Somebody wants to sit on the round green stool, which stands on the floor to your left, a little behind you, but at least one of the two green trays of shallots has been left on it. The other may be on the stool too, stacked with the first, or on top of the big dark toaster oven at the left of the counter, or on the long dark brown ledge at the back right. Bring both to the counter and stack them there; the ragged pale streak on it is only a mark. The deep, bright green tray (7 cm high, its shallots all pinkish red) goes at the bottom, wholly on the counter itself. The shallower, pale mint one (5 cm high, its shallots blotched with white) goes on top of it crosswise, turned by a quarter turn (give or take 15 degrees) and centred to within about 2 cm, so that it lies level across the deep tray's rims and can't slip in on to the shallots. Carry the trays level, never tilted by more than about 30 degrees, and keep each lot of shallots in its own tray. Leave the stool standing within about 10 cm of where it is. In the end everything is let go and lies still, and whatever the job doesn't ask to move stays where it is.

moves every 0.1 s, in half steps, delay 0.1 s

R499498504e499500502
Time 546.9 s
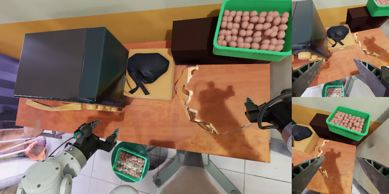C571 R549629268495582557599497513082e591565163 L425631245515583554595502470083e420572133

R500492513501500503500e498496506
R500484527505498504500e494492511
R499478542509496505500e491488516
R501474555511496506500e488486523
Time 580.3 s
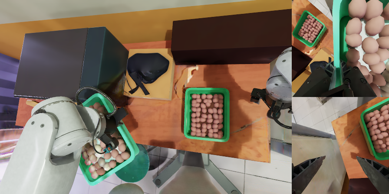C571 R568662259520595478412528539082e574562210 L442624249502600501419502441004e427551174

L569524565502472494497e540486570
L579534574502468494497e547490581
L587544581501466496497e554496593
L597556582501468496497e558506599
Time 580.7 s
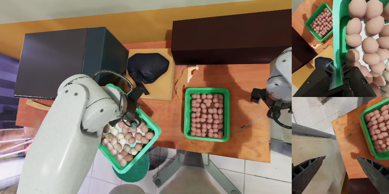C571 R568662259520595478412528539082e574562210 L458629264505600505436507423004e436550188

L606572581499468496497e561516604
L610584574499468496497e562526607
L614596563499468497497e561538602
L615606548496470499497e561548598
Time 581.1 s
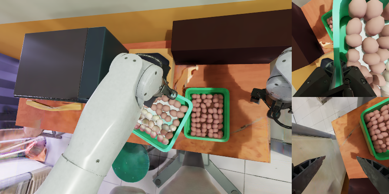C571 R568662259520595478412528539082e574562210 L480645281506599508457510410004e449554208

L612612530494472498497e561556591
L607612514494472498497e557560582
L598610496492474499497e553564570
L590604483489478501497e549566562
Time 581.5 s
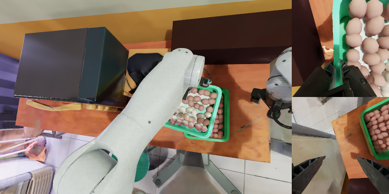C571 R568662259520595478412528539082e574562210 L502666285504600507477508403004e460565224

L578594473489480503497e542562552
L567580467491482503497e536556539
L554564465491486501497e529546528
L537546470491490501497e521534519
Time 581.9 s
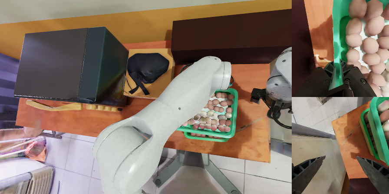C571 R568662259520595478412528539082e574562210 L515682280501600503489503401004e468575232

L521528482494494500497e511522512
L509512490e502510507
L504502495
hold
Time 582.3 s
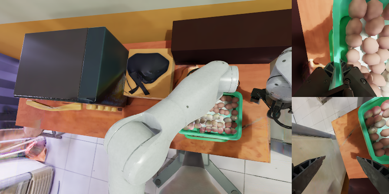C571 R568662259520595478412528539082e574562210 L518685278500600501490501400004e470579234

hold
hold
hold
hold
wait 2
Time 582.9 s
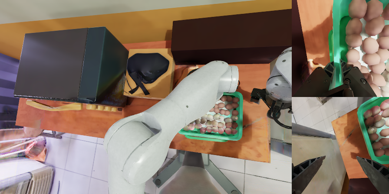C571 R568662259520595478412528539082e574562210 L518685278501600500491500400004e470579235

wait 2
L499508502
L499512502
L501514504
L500512506e489516515
L501512504e486518517
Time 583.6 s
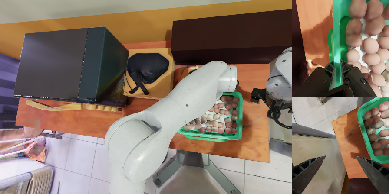C571 R568662259520595478412528539082e574562210 L517688279500600500491500400004e469581236

L504510501
L504508501
L499508504
L499508504
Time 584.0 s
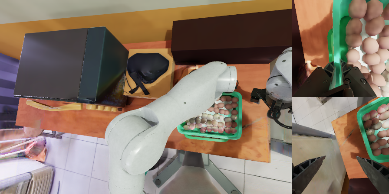C571 R568662259520595478412528539082e574562210 L518690278501600499492500400004e468583238

L499508504
L499506504e490512511
L499506502e488512511
L503506499
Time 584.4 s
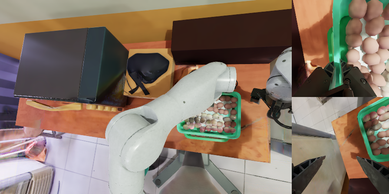C571 R568662259520595478412528539082e574562210 L518691279500600500492500400004e467584239

L502508501
L499508502
L499508502
L499508502
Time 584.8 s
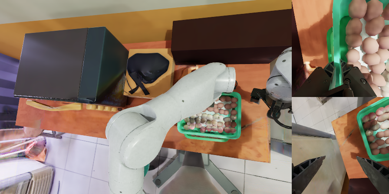C571 R568662259520595478412528539082e574562210 L518692279501600500492500400004e466585240

L499508502
L499506502
hold
hold
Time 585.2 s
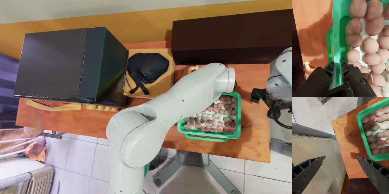C571 R568662259520595478412528539082e574562210 L518693279501600500492500400004e467586240

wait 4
L499502504500500500515
L500502506500500500515
L500502506500500500511
hold
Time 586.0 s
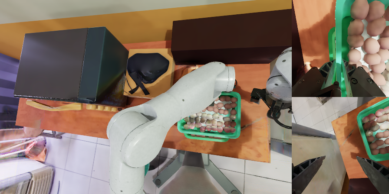C571 R568662259520595478412528539082e574562210 L518693280501600500492500400017e467586240

L498484499
L498464499
L499446502
L499438504
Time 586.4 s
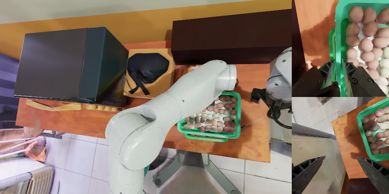C571 R568662259520595478412528539082e574562210 L518687279501600499492499400017e467583238

L499426504502500501524
L499416504502500501524
L498424506502500501513
L498438506
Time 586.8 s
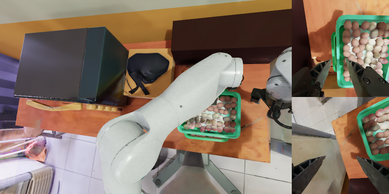C571 R568662259520595478412528539082e574562210 L518674279500600498491499400040e466577234

L499468504
L501488504
hold
hold
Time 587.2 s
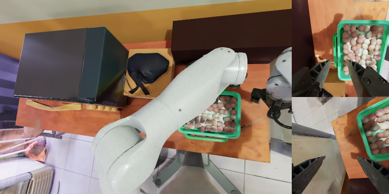C571 R568662259520595478412528539082e574562210 L518668280501600499491499400041e466574232

hold
hold
hold
hold
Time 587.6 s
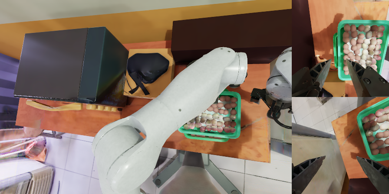C571 R568662259520595478412528539082e574562210 L518668280500600499491499400041e466574232

hold
hold
hold
hold
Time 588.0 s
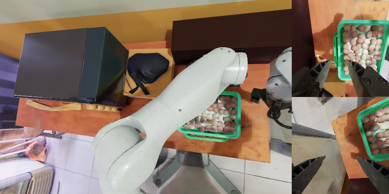C571 R568662259520595478412528539082e574562210 L518668280500600499491499400041e466574232

hold
hold
hold
hold
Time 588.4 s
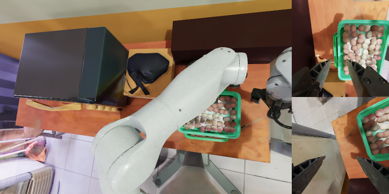C571 R568662259520595478412528539082e574562210 L518668280500600499491499400041e466574232

done
